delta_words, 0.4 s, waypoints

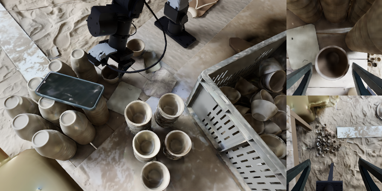R -376 279 771, -36 87 -34, -68 0 74, 98. L -108 528 372, -27 90 -34, -78 0 63, 80. Camera 574, 0 89 45, 100 0 0

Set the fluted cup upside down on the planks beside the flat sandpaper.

L left 3 down 12 near 3 tipnear 1 tipleft 1 close 1
